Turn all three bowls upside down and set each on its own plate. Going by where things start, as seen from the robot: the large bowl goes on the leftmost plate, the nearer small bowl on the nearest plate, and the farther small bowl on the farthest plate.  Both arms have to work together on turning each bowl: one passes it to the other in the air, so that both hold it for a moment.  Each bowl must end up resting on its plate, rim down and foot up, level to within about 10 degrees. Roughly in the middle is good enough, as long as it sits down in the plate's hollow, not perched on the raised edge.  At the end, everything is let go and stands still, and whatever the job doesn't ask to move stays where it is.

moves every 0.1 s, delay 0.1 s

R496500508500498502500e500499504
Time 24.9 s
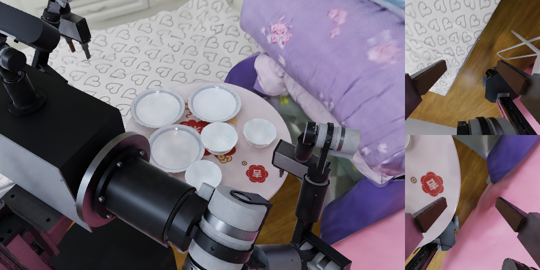C551 R567739397510598517584501446074e565737344 L380733539505600500584496446074e352728499

R485501527501494506500e499496516
R471502549501490511500e497491529
R458500564500487516500e496486540
R449497569500486518500e495481546
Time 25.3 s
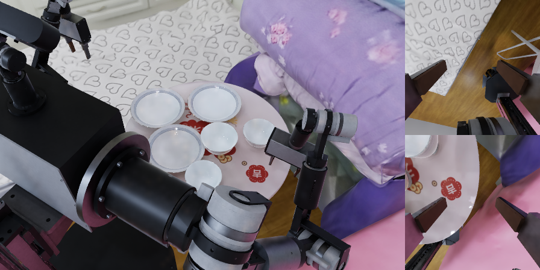C551 R555740416492598518589515458074e564734354 L380733539505600500584496446074e352728499

R445495565499488518500e494479545
R448494555497491516500e495478541
R458493541497494512500e495481533
R475495524498497507500e497488520
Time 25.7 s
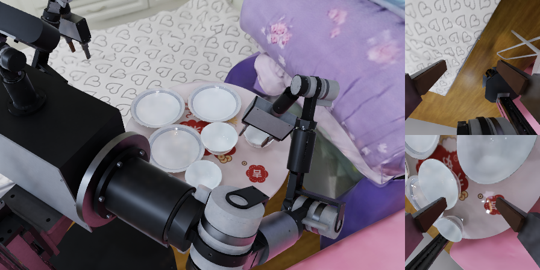C551 R534737440467593513588536470074e562727369 L380733539505600500584496446074e352728499

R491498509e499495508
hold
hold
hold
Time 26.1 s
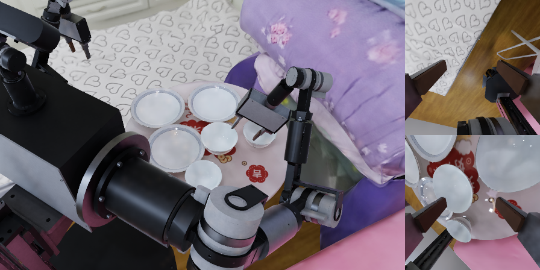C551 R532737442464593512588538470074e561725372 L380733539505600500584496446074e352728499

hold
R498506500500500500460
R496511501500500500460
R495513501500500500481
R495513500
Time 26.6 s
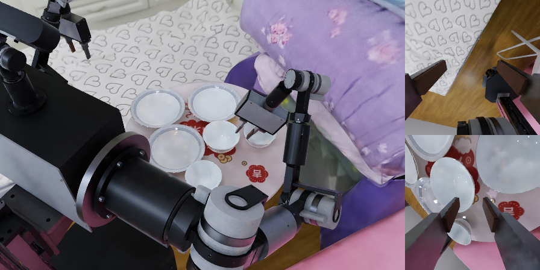C551 R531740443464593512588538470034e560727371 L380733539505600500584496446074e352728499

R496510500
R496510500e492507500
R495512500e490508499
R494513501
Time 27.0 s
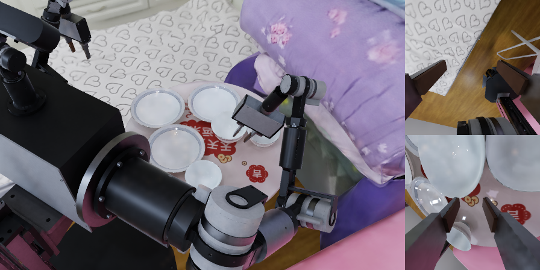C551 R529745443465593512588538470034e558729370 L380733539505600500584496446074e352728499

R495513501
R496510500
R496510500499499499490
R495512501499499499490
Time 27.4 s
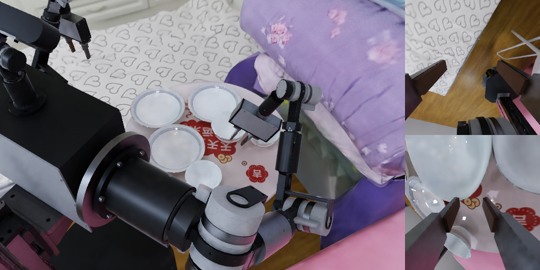C551 R527750443465593512588537470028e556732368 L380733539505600500584496446074e352728499

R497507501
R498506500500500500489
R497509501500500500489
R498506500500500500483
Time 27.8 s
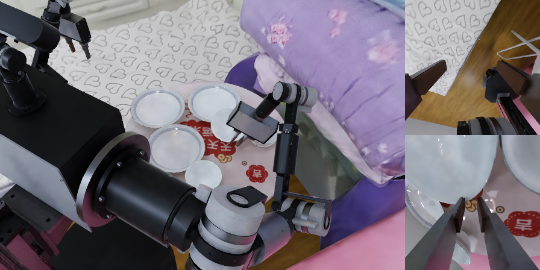C551 R525753444465593512588537470014e555733368 L380733539505600500584496446074e352728499

R499502500500500500486
hold
hold
hold
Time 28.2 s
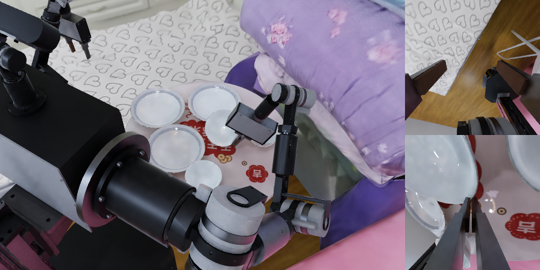C551 R525754444465593512588537470002e554733368 L380733539505600500584496446074e352728499

R500494500
R500488500
R500485500
R500485500
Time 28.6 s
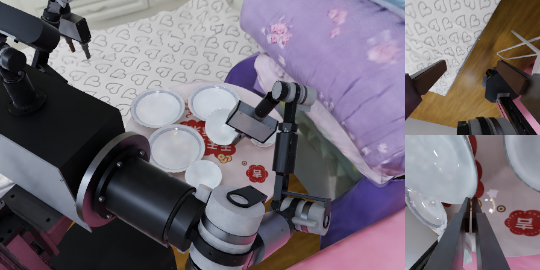C551 R525750443465593511588537470002e555732369 L380733539505600500584496446074e352728499

R500485501
R500485501
R500486501
R500489501
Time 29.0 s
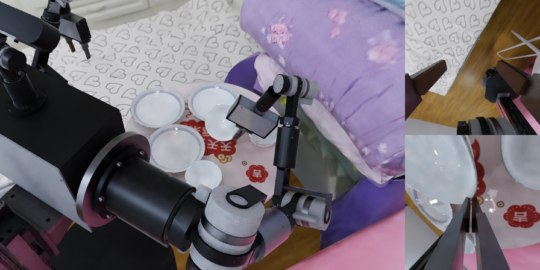C551 R525744444465593511588537470002e555730372 L380733539505600500584496446074e352728499

R500494500e495500504
Re495502502
hold
hold
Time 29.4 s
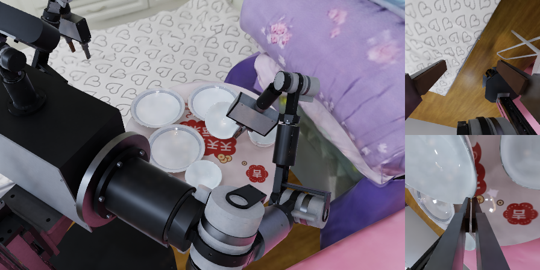C551 R525743444465593511588537470002e554729374 L380733539505600500584496446074e352728499

hold
R498502497493502503499
R497503493487504505499
R498501496491502503499
R498501496492502502499
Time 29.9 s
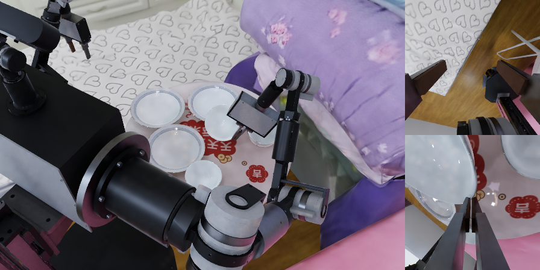C551 R525743442461592501585536463002e553727376 L380733539505600500584496446074e352728499

R497502494489503503499
R497502495489503504499
R498501496490503503499
R498501496491502503499
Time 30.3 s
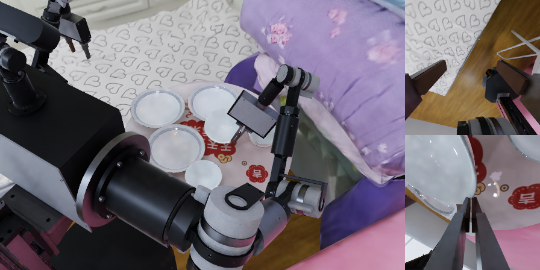C551 R524744439457589489582534453002e551726380 L380733539505600500584496446074e352728499

R498501496492502503499e491499507
R498501496493502502499e491499506
R498501498496501502499
R499501498496501501499
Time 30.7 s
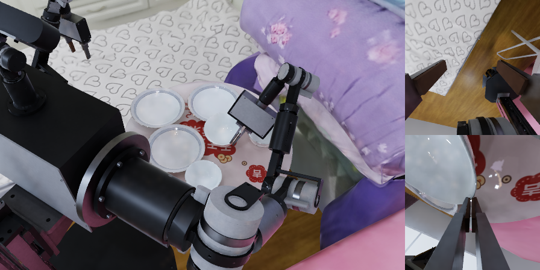C551 R523745438453586481579532448002e549725382 L380733539505600500584496446074e352728499

R499501497495501501499
R499501498495502502499
R499501498495502502499
R499500498495501501499
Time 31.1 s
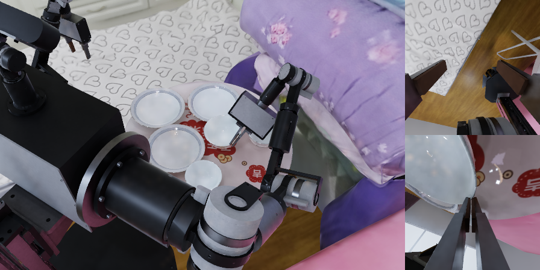C551 R523745437451583476578530444002e548724383 L380733539505600500584496446074e352728499

R499500498496501501499
R499501498496501501499
R499502499
hold
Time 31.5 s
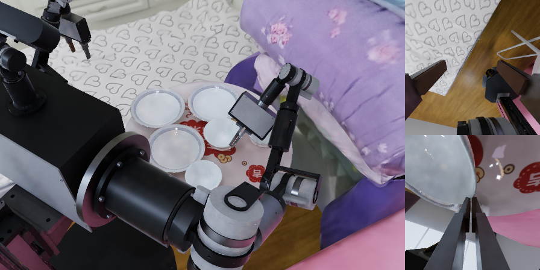C551 R522746436449581472577528442002e548724384 L380733539505600500584496446074e352728499

R500502500
R500503500
R500503500
R500502500
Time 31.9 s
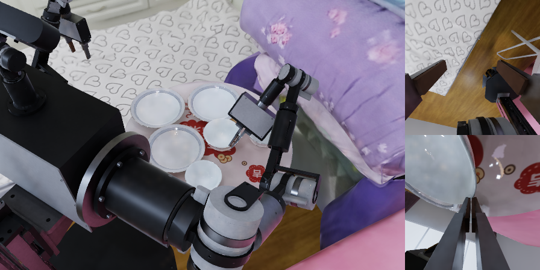C551 R522747436449581472577528442002e548724384 L380733539505600500584496446074e352728499

R501502500
hold
R500501499500500500539
R500500499500500500539
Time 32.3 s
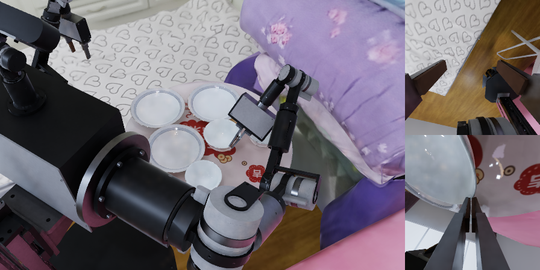C551 R522747436449581472577528442017e548724384 L380733539505600500584496446074e352728499

R500500500500500500522
hold
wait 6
R504499503504500499500e503501497
R513497511516499496500e511504489
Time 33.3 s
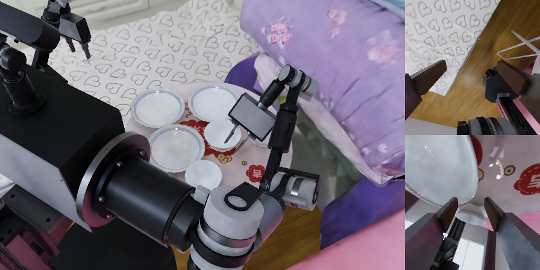C551 R523747437450583474577529443040e549725382 L380733539505600500584496446074e352728499

R522493517527497492500e519507480
R525487517531496489500e522508475
R522484514528495489500e520506477
R514488507518496492500e513504484
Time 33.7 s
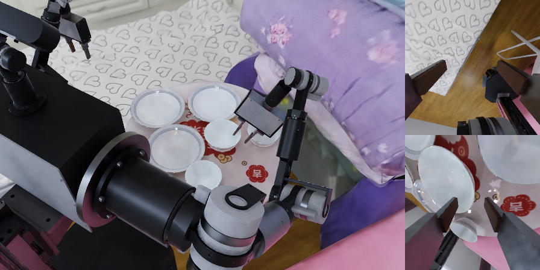C551 R532742444463592509585538462040e555727375 L380733539505600500584496446074e352728499

R506495502506499497500e505501494
hold
hold
hold
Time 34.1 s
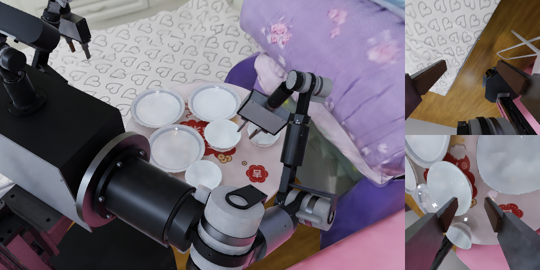C551 R533741444465593514586537465040e557728372 L380733539505600500584496446074e352728499

hold
R497506500500500500494
R495511501500500500494
R494513501
R494513501
R495513501
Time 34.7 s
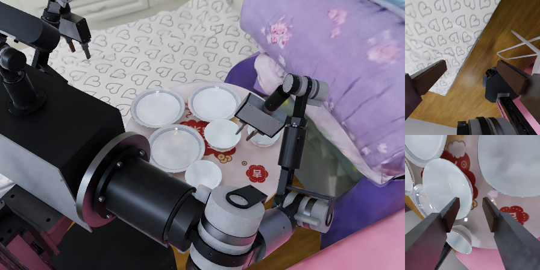C551 R531746445465593514586537465034e556730371 L380733539505600500584496446074e352728499

R495513501
R495513501500500500490
R495513501500500500490
R497508501
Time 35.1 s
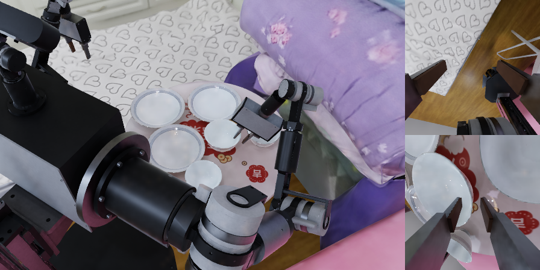C551 R529751446465593514586537465024e554732369 L380733539505600500584496446074e352728499

R497506501500499500490
R496508501500499500490
R498506500500500500482
R500502500500500500485
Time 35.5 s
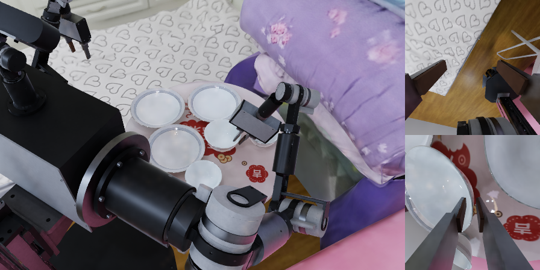C551 R528754446465593514586537465005e553733368 L380733539505600500584496446074e352728499

hold
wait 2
R500494500
R500488500
R499486501
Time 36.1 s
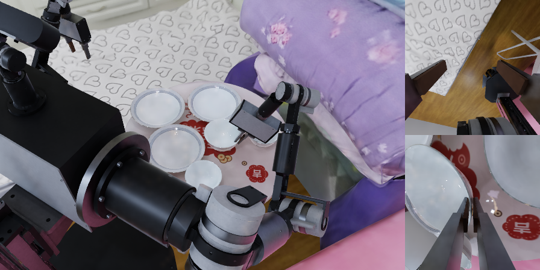C551 R528751446465593514586537465005e554733369 L380733539505600500584496446074e352728499

R499486500
R500485500
R500485501
R500486501e495496509
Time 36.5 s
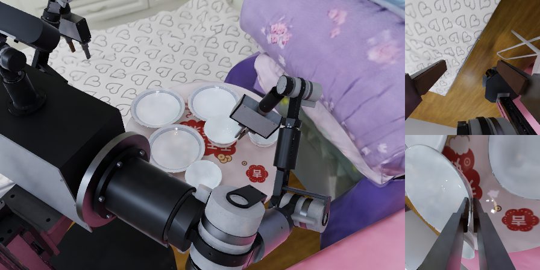C551 R528745446465593514586537465005e554730372 L380733539505600500584496446074e352728499

R500489500e495497507
R499494501
hold
hold
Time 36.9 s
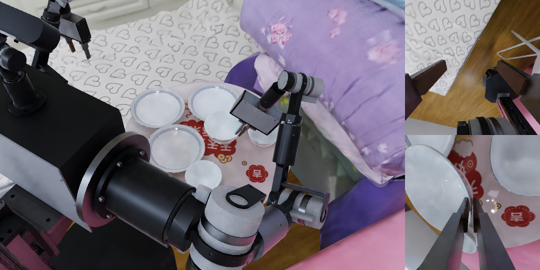C551 R528742446465593514586537466005e553729374 L380733539505600500584496446074e352728499

hold
L506502500499500498500e501501499
L521507498497498493500e505503495
L541512495494496486500e509506489
L561513490490494480500e513508484
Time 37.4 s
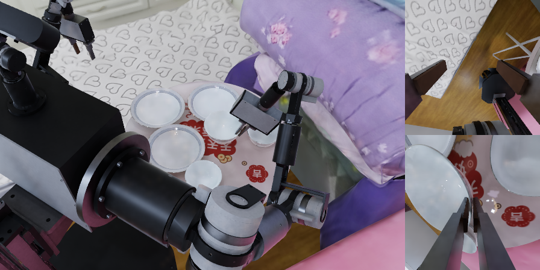C551 R528742446465593514586537466005e553729374 L390736538516599496584484449074e354729497

L576510483485491475500e516509480
L586503477479488471500e518510476
L590492473474486468500e519510473
L589478472469485468500e520510471
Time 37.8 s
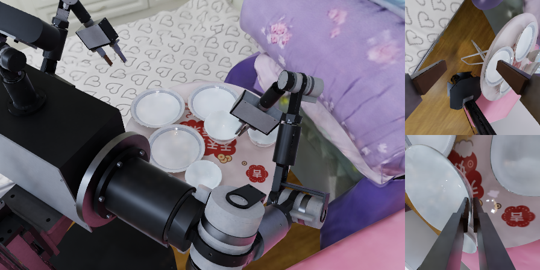C551 R528742446465593514586537466005e553729374 L426736529558577476574437476074e361732487

L582465475464484469500e520508471
L570456481461484470500e519507471
L555453490460486473500e518506472
L540455499463489477500e516503476
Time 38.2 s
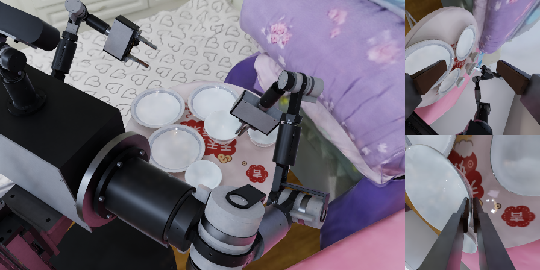C551 R528742446465593514586537466005e553729374 L457718521590524464537414536074e369735476

L527461505468491482500e513502480
L516472507475494487500e509501484
L508485505485497492500e505501491
L503495502494499497500e502500496
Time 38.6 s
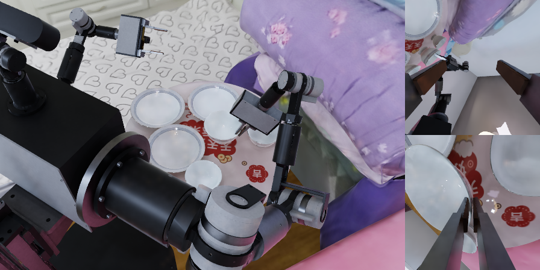C551 R528742446465593514586537466005e553729374 L465705524595492470515428568074e373736469

hold
hold
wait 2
R496498506502499502496e497500502
R485491524507497507496e489499509
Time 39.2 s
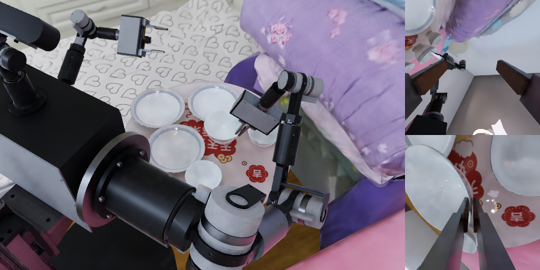C551 R528742447464592515586539466005e551729376 L466705524595492471515429569074e373736469

R470482547514494513496e479498517
R458472564521492517496e469496524
R451463573525492520496e462494527
R447456576526493522496e457491529
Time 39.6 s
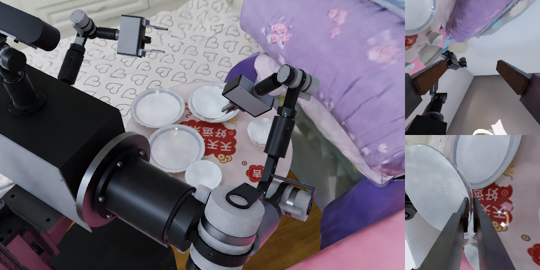C551 R512731474442573535576565491005e540727383 L466705524595492471515429569074e373736469

R447454575526495522496e454489528
R449455569524498520496e454488525
R454461560521500518496e457488520
R460469549517501515496e463489516
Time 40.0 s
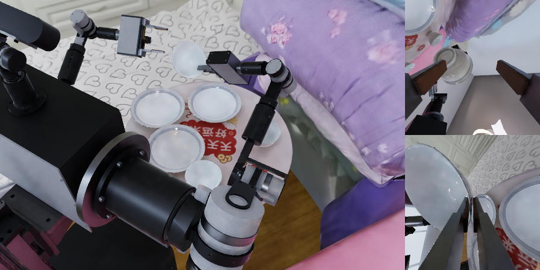C551 R491712504424536554553582521005e523723393 L466705524595492471515429569074e373736469

R470478534511502511496e471491511
R482487519506501507496e482494506
R492496507502500503496e494498502
R498499501
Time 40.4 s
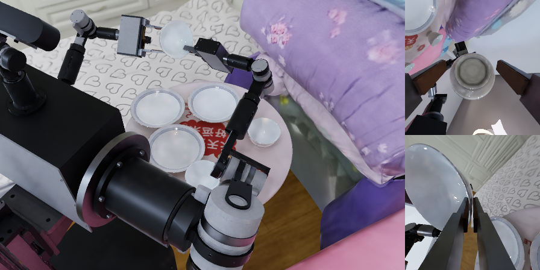C551 R483706514421521558544585530005e514721397 L466705524595492471515429569074e373736468

hold
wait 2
L504496496
L507493493
L508492492501501500500e488506506
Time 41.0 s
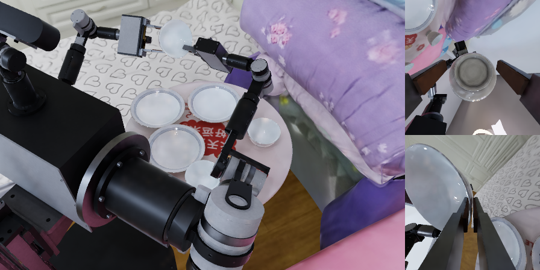C551 R483706514421521558545585529005e514720397 L467704522595492471515429569074e373736469

L508493493e481509510
L503500496501501501460
L500501499501500500460
L500500500500500500460
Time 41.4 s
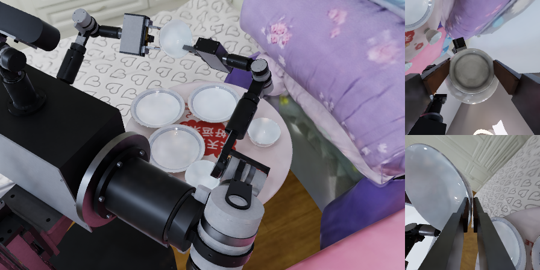C551 R483706514421521558545585529005e514720397 L469702521595492470516429568060e370738470

L500500499500500500460
L500500499500500500460
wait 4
R500500500500500500540
R500500500500500500540
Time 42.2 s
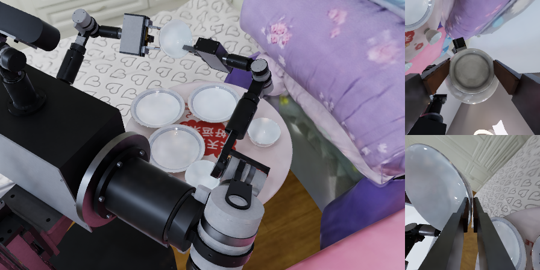C551 R483706514421521558544585529020e514720397 L469702520595492470516428568060e370738470

R500501500500500500540
R500501500500500500530
R500500500500500500519
R500500500500500500505
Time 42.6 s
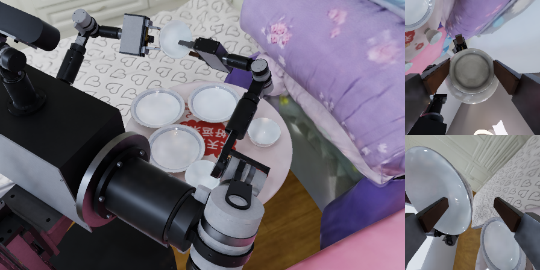C551 R483706514422521558544585529073e514721397 L469702520595492470516428568060e370738470

hold
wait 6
R502500495500499498500e504501499
R507500483500496494500e513504496
R514502466499493488500e526506492
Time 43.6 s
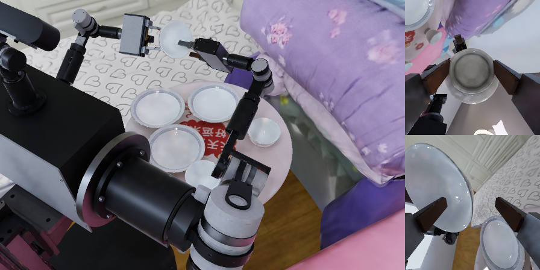C551 R484706510421524556547583531073e518721396 L469702520595492470516428568060e370738470

R518508448498490483500e538509487
R518519431495486478500e546510482
R520532417491484474500e552508478
R524544406488483471500e555507473
